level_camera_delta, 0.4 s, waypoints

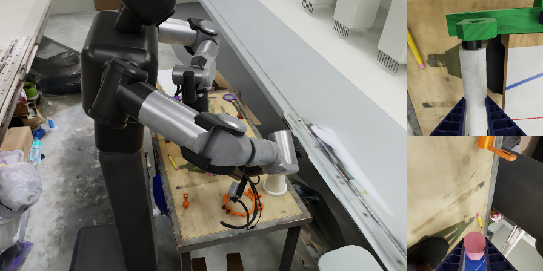R 18 819 849, -72 63 30, -69 -70 -20, 22. L -20 813 971, 4 100 -3, 96 -3 28, 23. Camera 905, 0 62 79, 100 0 0

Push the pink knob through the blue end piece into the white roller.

R498499507501499500478 L500500500500500500477
